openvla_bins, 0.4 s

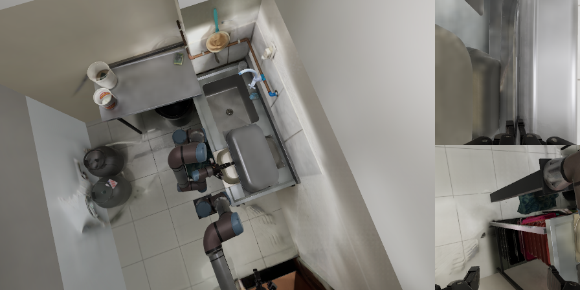R 240 812 1312, -7 -25 97, -15 -96 -25, 77. L 116 142 1608, 92 -27 29, 22 -26 -94, 6. Camera 1784, 0 -18 -98

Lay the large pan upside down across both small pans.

128 128 128 128 128 128 223 123 133 142 126 125 128 0
